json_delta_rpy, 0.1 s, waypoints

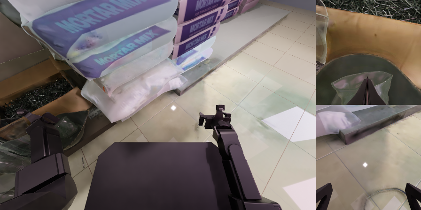R 453 -267 263, 85 -8 -52, -2 -99 13, 99. L 425 661 232, 42 65 -63, 84 -54 0, 2. Base. Camera 220 23 770, 50 0 -87, 0 -100 0

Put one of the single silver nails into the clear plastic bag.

{"right": {"position": {"x": 0.1, "y": -0.5, "z": 0.4}, "rotation": {"roll": 0.0, "pitch": 0.2, "yaw": -0.1}}, "left": {"position": {"x": 1.8, "y": 5.0, "z": -1.0}, "rotation": {"roll": -0.5, "pitch": -0.2, "yaw": 0.0}, "grip": 0.00}, "base": {"forward": -0.1, "left": 0.0, "turn_left": 0.0}}
